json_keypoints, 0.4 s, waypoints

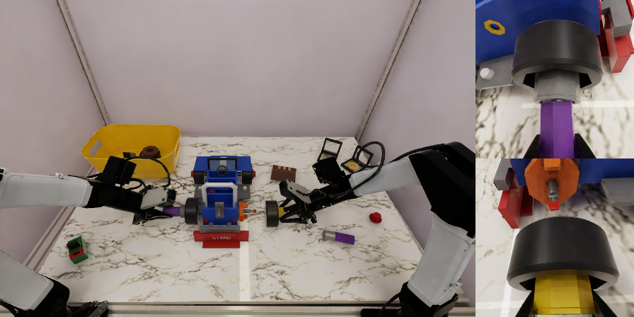R 283 -145 44, -3 84 -55, 100 -3 -9, 39. L 278 206 59, 23 -70 -67, -96 -4 -29, 28. Camera -161 -1 647, 76 0 -65, 0 -100 1
{"right": {"points": [286.6, -245.9, 109.6, 253.9, -144.6, 46.8, 312.6, -146.1, 41.5]}, "left": {"points": [250.2, 289.9, 140.0, 254.9, 204.7, 52.2, 300.8, 206.5, 66.0]}}

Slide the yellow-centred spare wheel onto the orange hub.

{"right": {"points": [289.4, -233.8, 117.4, 273.7, -130.1, 58.2, 293.7, -129.9, 56.5]}, "left": {"points": [250.3, 289.9, 140.1, 268.4, 205.2, 56.4, 287.6, 206.0, 62.2]}}
